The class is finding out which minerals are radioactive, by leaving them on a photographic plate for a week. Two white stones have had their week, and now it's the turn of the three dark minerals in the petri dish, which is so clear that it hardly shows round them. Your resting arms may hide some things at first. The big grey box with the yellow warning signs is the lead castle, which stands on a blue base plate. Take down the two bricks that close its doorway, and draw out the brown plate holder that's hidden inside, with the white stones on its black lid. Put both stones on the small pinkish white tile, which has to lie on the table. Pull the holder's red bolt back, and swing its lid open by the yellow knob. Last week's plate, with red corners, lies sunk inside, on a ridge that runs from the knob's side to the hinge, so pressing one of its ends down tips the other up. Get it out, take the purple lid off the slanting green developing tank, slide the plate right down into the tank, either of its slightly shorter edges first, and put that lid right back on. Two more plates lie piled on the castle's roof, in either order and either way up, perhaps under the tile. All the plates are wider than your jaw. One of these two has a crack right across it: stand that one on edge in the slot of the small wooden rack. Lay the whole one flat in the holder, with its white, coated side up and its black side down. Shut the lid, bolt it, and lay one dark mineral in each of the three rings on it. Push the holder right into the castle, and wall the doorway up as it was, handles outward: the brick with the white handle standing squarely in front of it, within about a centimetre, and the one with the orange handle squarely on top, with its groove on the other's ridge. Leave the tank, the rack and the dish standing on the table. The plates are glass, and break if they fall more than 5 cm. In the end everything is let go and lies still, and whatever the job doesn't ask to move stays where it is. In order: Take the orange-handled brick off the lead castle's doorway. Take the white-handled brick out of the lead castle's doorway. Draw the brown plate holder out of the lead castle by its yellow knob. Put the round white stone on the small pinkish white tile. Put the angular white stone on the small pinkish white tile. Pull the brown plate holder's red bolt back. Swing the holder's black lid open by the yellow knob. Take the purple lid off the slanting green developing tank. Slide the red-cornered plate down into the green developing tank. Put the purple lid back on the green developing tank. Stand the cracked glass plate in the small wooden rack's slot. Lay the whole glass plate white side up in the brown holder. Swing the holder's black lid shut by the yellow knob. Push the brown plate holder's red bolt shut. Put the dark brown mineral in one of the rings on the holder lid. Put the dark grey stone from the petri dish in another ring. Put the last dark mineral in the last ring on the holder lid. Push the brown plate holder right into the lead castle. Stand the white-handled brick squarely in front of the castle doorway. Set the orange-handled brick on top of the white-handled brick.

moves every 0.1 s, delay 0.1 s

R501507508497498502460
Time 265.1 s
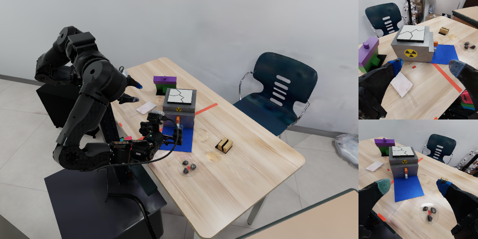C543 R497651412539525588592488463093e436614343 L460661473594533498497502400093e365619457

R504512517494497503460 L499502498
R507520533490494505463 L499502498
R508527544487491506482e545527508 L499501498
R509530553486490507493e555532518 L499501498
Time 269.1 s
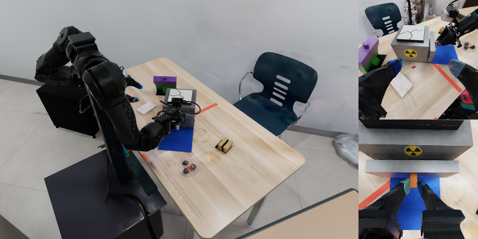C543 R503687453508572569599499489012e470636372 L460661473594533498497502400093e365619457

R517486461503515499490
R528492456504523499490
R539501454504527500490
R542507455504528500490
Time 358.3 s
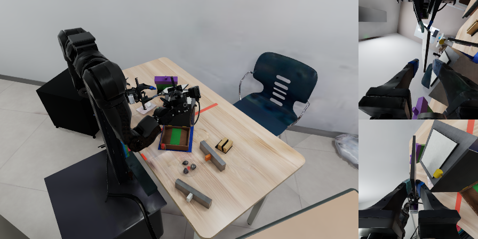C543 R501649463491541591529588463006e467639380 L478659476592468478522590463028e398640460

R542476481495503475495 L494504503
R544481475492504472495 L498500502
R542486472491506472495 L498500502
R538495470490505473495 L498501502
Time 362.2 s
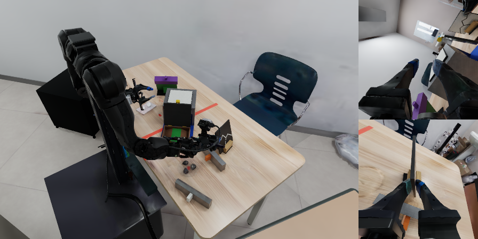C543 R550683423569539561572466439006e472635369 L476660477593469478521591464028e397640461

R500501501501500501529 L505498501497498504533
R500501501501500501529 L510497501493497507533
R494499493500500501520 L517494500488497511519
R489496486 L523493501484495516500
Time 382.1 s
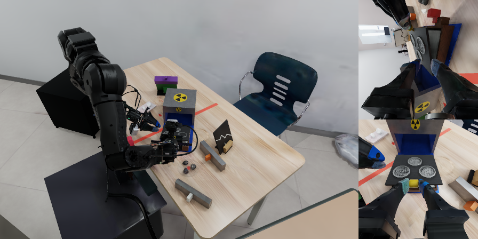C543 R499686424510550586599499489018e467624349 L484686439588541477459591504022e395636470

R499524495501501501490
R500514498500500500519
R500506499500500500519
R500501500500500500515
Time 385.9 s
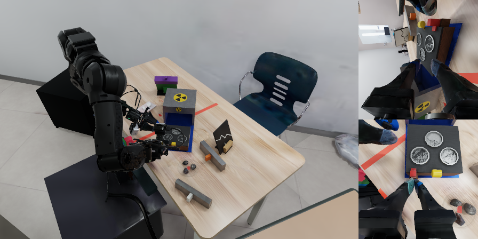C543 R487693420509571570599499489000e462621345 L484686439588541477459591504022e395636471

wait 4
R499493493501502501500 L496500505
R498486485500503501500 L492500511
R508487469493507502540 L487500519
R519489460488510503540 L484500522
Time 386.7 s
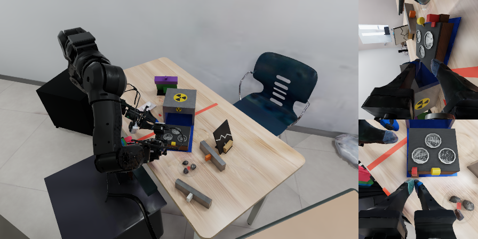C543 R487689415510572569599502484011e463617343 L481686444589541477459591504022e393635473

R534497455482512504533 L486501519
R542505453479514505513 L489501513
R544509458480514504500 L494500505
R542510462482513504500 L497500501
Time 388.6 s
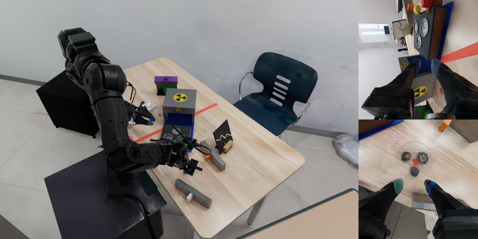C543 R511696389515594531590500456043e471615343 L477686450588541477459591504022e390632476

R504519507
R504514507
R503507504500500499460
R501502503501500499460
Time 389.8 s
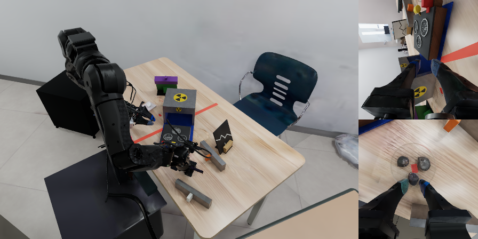C543 R512703392516594531590499456021e471621348 L477686450588541477459591504022e390632476

R500493501
R500485501
R499476507
R498471514
R492467531
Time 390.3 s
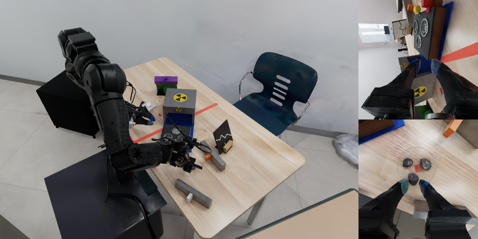C543 R511696395515594530590499456021e471619347 L477686450588541477459591504022e390632476

R488464541
R488469553
R488476561503499500490
R487488564
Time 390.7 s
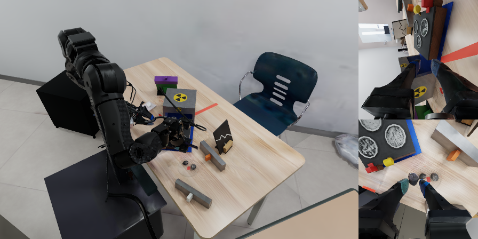C543 R506685410515595529590499456021e472622350 L477686450588541477459591504022e390632476

R489495565
R490504558
R493508550
R496509534
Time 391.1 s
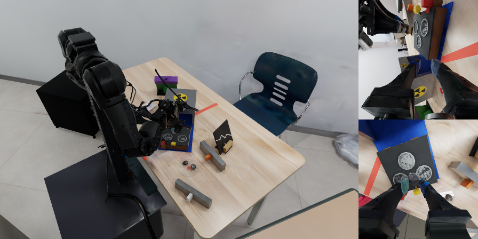C543 R502685435515594531590500457021e474633367 L477686450588541477459591504022e390632476

R498507523
R500504510
R501501503
hold
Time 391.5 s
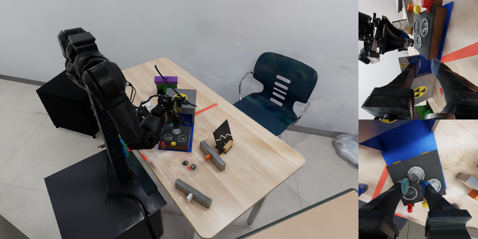C543 R500687443515594531590500457021e474636376 L477686450588541477459591504022e390632476

R502500499
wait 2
R502508500500501499490
R502515500
R499516500
R498514500
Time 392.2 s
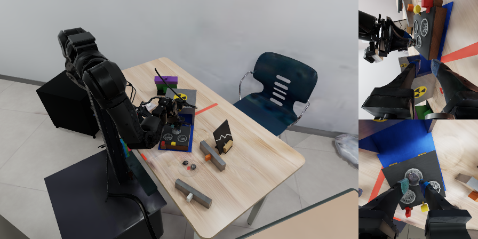C543 R502690443517594531589499455021e474636376 L477686450588541477459591504022e390632476

R498509500500499500515
R497504500500499500515
R497501500500499500513
R496501500
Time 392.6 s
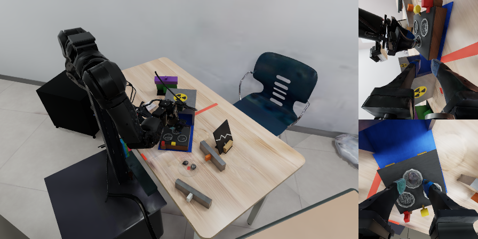C543 R502693443517594531589498455035e473636377 L477686450588541477459591504022e390632476

R497501500
R497501500
R498501500
R498500501
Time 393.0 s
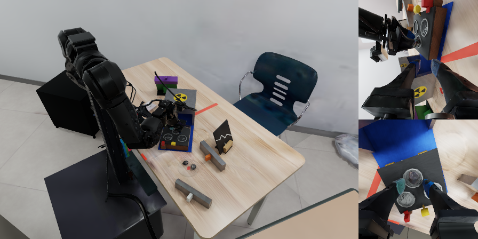C543 R502693443517594531590498455035e473636377 L477686450588541477459591504022e390632476

hold
hold
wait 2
R499491498
R498482496
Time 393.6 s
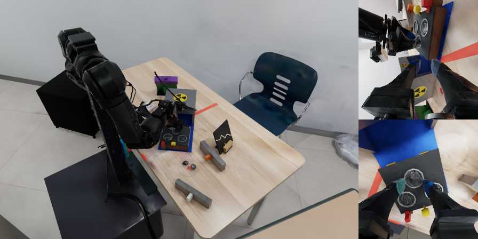C543 R500692443516594531590499457035e473636376 L477686450588541477459591504022e390632476

R501478494500505499500
R503479492501510498500
R504482487502516498510
R505486479501521497510
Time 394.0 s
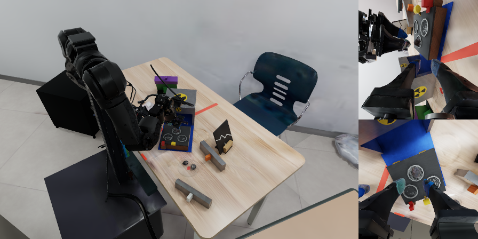C543 R500684440521593530584498446040e471636372 L477686450588541477459591504022e390632476

R509493467501525497506
R512497459502527497500
R518504451502528497500
R521509449502527496500
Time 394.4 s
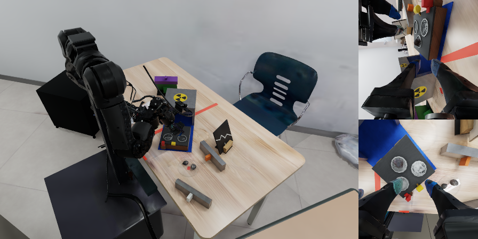C543 R504682428533591523563497422045e465635366 L477686450588541477459591504022e390632476

R522515446502528496500e464500489
R522518446502529497500e462503500
R516520451502527499500
R514519457501523499500
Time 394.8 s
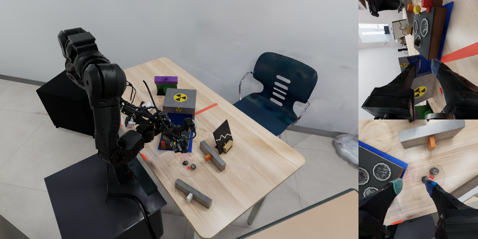C543 R513688406546588510525498403045e453635362 L477686450588541477459591504022e390632476

R508515469501517500500
R504511477500512501500e485505513
R502505488500507500500e488504512
R500503495501504500500
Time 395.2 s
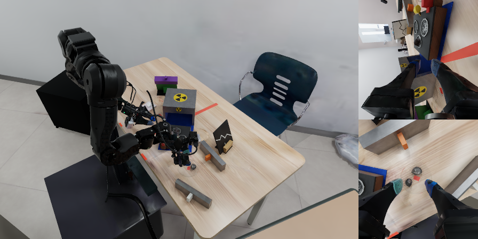C543 R516692398548588504509499400045e448636364 L477686450588541477459591504022e390632476

R500501498
R500501497
R501501498
R501501498
hold
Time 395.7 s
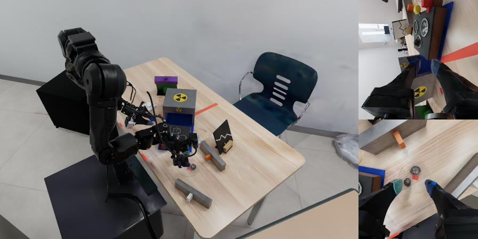C543 R516693397548588503507500400045e447636365 L477686450588541477459591504022e390632476

hold
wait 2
R503506500
R507512500
R510517500499500501500
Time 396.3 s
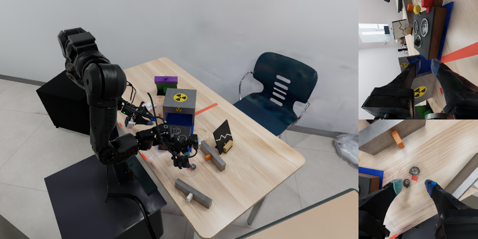C543 R517695397548588503507500400045e448637366 L477686450588541477459591504022e390632476

R512519501
R510517502e507505514
R507515501e505504513
R504508500500500500460
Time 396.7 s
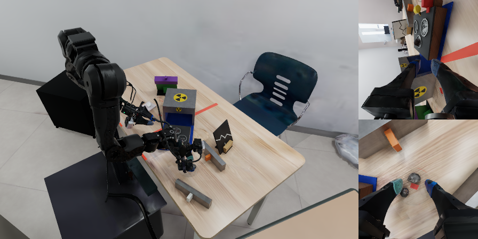C543 R520702397547588503507499400045e451638370 L477686450588541477459591504022e390632476

R503502499500500500460
R502499500500500500469
R501499500500500500471
R502499500500500499471
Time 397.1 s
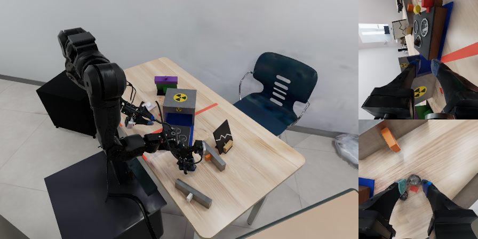C543 R521703397547588503507499400030e451639371 L477686450588541477459591504022e389631477

R501499500500500499471
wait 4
R500492501 L497500506
R500483501 L493500511
R494473507500493499490 L487501520
R489466514500488498490 L484500523
R476464529500481498490 L487501521
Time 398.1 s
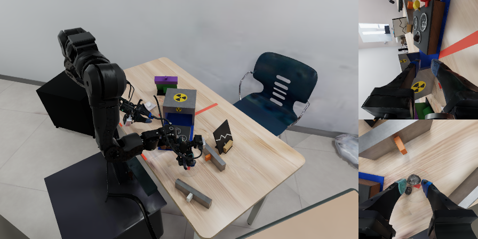C543 R519693400548588507514500401030e449638368 L472686456589540477459591504022e387629479

R466464541499476498490 L490501515
R458475548499476500490 L495500507
R456484552500478500490e491502508 L498501503
R457498549500483502490e489505516
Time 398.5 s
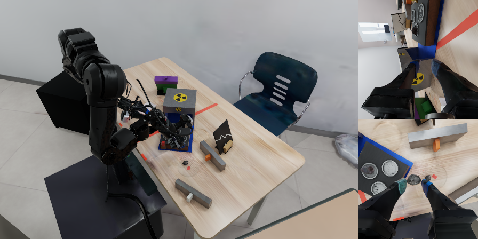C543 R507683415546587519541498409030e447636365 L470686460588541477459591505022e386627481

R459508548501487503490
R471512534500492502490
R481512522500496501490
R492508510
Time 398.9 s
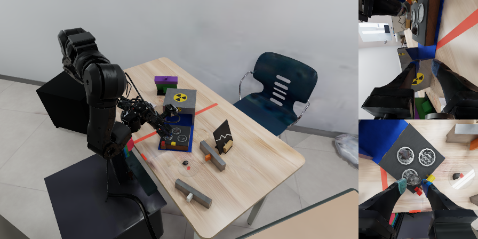C543 R492686432540588526555500417030e443638371 L470686460588541477459591504022e386627481

R496503504
hold
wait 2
R500507501
R501514502500500499490
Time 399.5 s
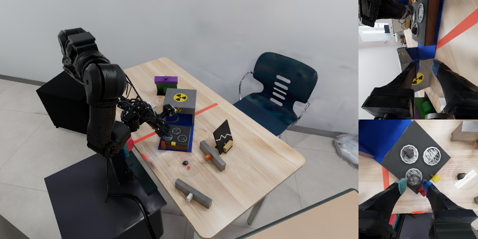C543 R492687433540588526556499417030e443638373 L470686460588541477459591504022e386627481

R499516501
R498515501
R499508501500500500515
R499503500500500500515
